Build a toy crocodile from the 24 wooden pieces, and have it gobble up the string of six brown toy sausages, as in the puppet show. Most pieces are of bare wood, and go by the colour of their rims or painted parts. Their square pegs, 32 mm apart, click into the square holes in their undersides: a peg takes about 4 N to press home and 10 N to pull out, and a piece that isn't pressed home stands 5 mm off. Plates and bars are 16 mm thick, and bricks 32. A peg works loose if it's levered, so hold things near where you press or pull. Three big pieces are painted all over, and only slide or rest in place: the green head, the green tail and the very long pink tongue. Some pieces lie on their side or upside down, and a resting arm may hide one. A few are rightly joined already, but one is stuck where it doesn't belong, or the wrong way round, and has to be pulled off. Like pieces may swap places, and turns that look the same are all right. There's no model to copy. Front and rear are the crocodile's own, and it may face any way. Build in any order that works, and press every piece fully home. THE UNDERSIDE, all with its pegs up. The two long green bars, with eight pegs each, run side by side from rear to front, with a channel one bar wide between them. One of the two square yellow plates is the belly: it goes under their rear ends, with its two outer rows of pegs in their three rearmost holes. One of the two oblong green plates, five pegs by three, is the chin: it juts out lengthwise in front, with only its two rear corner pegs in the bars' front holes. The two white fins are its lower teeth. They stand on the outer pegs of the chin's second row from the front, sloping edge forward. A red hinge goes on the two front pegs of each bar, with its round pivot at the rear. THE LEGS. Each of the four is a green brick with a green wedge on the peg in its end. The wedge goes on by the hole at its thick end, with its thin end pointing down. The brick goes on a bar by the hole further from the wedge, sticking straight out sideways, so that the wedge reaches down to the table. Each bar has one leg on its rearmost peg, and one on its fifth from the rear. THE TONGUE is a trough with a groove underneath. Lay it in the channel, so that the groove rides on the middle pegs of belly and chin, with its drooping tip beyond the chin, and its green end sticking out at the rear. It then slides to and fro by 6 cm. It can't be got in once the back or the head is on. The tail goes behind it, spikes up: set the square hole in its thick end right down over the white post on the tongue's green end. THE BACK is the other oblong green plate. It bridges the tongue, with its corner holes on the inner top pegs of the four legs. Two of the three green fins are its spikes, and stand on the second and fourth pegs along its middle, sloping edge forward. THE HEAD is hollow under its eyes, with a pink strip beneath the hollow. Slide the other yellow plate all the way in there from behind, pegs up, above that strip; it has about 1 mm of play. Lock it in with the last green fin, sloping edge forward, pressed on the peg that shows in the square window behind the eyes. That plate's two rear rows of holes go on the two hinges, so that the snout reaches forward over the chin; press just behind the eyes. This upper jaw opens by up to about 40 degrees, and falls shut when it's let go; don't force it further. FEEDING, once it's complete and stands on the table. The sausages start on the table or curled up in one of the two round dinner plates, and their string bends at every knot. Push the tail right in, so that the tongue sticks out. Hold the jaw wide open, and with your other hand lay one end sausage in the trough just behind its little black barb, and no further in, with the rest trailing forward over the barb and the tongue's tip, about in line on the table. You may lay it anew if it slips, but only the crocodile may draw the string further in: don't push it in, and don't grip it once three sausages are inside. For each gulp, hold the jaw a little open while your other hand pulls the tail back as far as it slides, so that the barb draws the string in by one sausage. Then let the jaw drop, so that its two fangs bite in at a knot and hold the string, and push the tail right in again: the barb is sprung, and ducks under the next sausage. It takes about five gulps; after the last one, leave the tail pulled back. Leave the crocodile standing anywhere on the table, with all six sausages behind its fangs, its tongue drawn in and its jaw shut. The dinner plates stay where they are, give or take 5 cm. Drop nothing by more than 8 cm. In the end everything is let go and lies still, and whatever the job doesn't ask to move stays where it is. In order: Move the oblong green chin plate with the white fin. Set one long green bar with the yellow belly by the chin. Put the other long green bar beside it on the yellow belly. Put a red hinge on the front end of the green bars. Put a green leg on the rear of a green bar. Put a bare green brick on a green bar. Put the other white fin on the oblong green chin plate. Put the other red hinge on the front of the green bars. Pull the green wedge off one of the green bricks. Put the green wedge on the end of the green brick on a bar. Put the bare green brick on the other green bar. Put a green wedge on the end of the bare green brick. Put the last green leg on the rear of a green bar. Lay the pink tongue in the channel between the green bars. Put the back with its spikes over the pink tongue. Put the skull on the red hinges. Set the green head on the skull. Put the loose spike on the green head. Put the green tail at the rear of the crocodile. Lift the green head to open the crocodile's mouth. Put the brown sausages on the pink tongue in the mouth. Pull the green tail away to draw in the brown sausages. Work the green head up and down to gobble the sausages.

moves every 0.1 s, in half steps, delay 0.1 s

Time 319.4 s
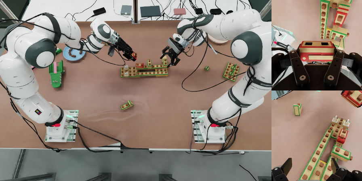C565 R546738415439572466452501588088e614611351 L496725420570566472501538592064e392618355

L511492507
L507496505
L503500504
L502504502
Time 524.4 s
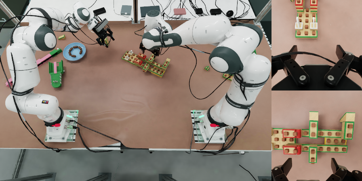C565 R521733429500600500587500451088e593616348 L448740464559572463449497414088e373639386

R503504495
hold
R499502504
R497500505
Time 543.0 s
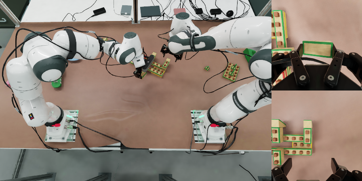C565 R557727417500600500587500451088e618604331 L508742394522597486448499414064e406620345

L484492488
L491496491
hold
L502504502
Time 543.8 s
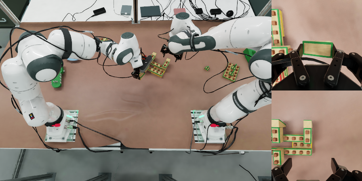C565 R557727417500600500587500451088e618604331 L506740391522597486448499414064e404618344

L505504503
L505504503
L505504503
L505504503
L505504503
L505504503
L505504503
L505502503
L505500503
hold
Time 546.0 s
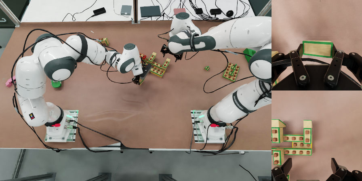C565 R557727417500600500587500451088e618604331 L506764392520597487447500415064e413628350

L506542499
L506530499
L508520499
L508512497
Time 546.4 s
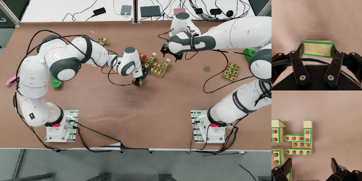C565 R557727417500600500587500451088e618604331 L506771392520597487447500415064e415632352

L506508497
L503508495
L503506495497498496525
L503504495497498496525
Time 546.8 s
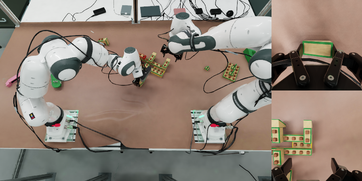C565 R557727417500600500587500451088e618604331 L506771393520597487447500415064e416632352

L500490498497498496525
L498478498497498496519
L494454501497498496507
L488432502
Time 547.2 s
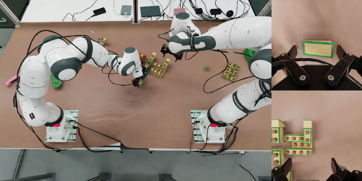C565 R557727417500600500587500451088e618604331 L507770393521597488447500415088e415631352

L482394499
L475362495
L473384494
L470420490
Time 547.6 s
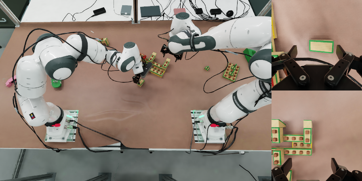C565 R557727417500600500587500451088e618604331 L508756395523596487447501415088e411627350

L468464488
L468492486499496504500
L468502486499496504500
L474498490
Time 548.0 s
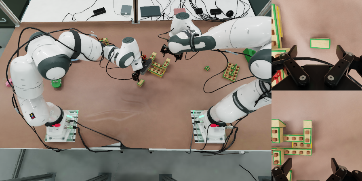C565 R557727417500600500587500451088e618604331 L506753394522596486447500415088e408623348

L485488494
L495484497
L502486498
L504494497
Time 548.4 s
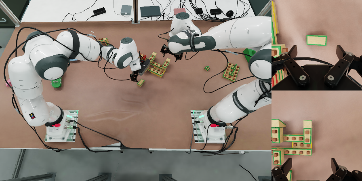C565 R557727417500600500587500451088e618604331 L503751394522597486448500415088e407622347

L504502499
L504506501
L505506503
L505506503
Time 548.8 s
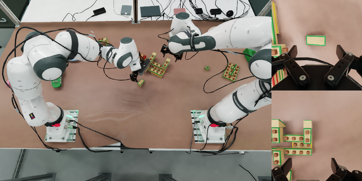C565 R557727417500600500587500451088e618604331 L503751393522597487448500415088e406622347

L505506503
L506506501
L506506501
L506506501
L504506501
L504504501
L504502501
L506500501
L506498501
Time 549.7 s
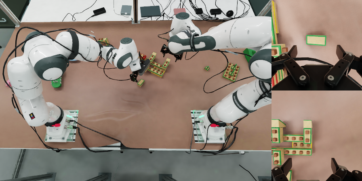C565 R557727417500600500587500451088e618604331 L503752393522597487448500415088e407622347

L506498501
L506498501
L504498501
hold
hold
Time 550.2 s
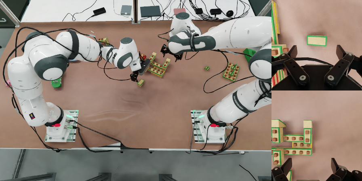C565 R557727417500600500587500451088e618604331 L504751394522597487448500414088e407622347

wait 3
L503500504e503504504
L517498518495500497500e508512515
L534496542491500493500e515528534
L551496572484502488500e520548558
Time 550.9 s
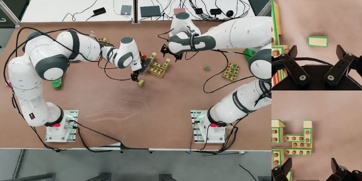C565 R557727417500600500587500451088e618604331 L506751395524596486449500414088e408624349

L565494600479502483500e524568583
L574490623476502475500e521586602
L579486640475502469500e514600613
L574478649475502463500e506608616
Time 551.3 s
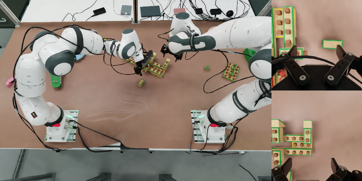C565 R557727417500600500587500451088e618604331 L515748410533591476449496414088e410632359

L564470652476502459500e496612614
L551462648480502456500e489610605
L536458636484502458500e483602591
L524460612489500463500e480586572
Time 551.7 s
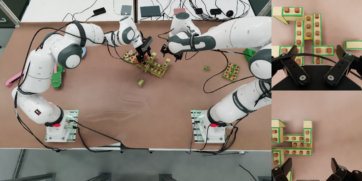C565 R557727417500600500587500451088e618604331 L521744432550580467449497414088e409645373

L517468578492500473500e485564551
L516478542495502482500e492540529
L514486516497502490500
L512490502499502494500
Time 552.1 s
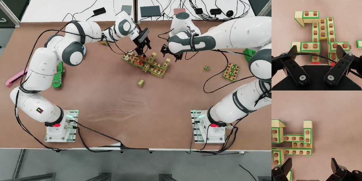C565 R557727417500600500587500451088e618604331 L522741442558573465449499414088e407653380

L508492499
L504494499
L502494500
L500496502
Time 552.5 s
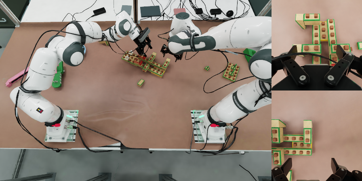C565 R557727417500600500587500451088e618604331 L523740442559573465449500414088e407654380

hold
hold
hold
L500504500498500500460
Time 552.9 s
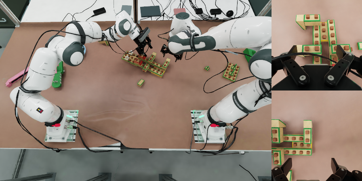C565 R557727417500600500587500451088e618604331 L523740442559572465449500414088e407654380

L502508498498500500460
L503510495500502500460
L505510495500502500460
L505510495500500500460
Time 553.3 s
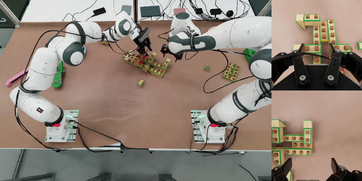C565 R557727417500600500587500451088e618604331 L523741441560572464448500414046e407654380

L506510497500500502460
L508512497500500502468
L508512499502500502482
L514524496502500502494
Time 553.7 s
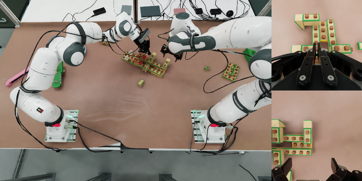C565 R557727417500600500587500451088e618604331 L524742441560571463448499415000e408655381

L517534494
L523544491
L527550490
L523544495
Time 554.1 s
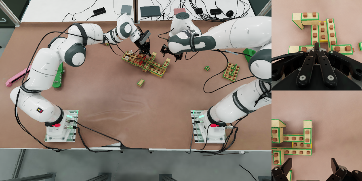C565 R557727417500600500587500451088e618604331 L525747439559571462448499415000e409658381

L518534499
L511524505
L507518505
L503522506
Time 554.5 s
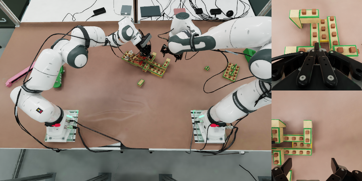C565 R557727417500600500587500451088e618604331 L527751438559571462448499415000e410661381

L498528502505498505500
L496534503505500505500
L492540501505500507500
L490546501505500507500
L490546501505500507500
L488552502505500509500
L486556500506500511500
L484562500506500511500
L484566500506500511500
L484566500506500511500
L484566500506500511500
L484566500506500511500
L484566500506500511500
L484566500506500511500
L484566500506500511500
L484566500506500511500
L484566500506500511500
R498502498500498500500e498500502 L484564500506500511500
R492504497500490498500e495502505 L484566500506500511500
R485506492499476496500e489502510 L484566500506500511500
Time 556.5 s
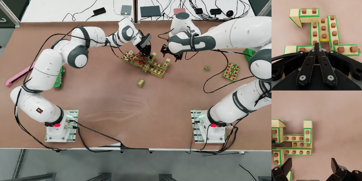C565 R557727417500600500587500451088e618604331 L527751439559571462448499415000e410661381

R476510489499460492500e482504515 L484566500506500511500
R468516488498446488500e475506520 L484566500506500511500
R458522486498432484500e463510527 L484566500506500511500
R449528485495420480500e454512535 L484566500506500511500
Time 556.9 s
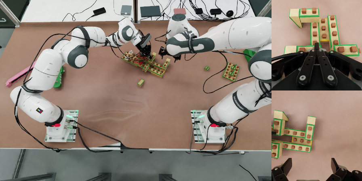C565 R553727413505600501596495472088e616605332 L527751439559571462448499415000e410661381

R441532482495408477500e445516538 L484566500506500511500
R435534481492400475500e439518539 L484566500506500511500
R430536478492392473500e432522536 L484566500506500511500
R428536476490388469500e428524532 L484566500506500511500
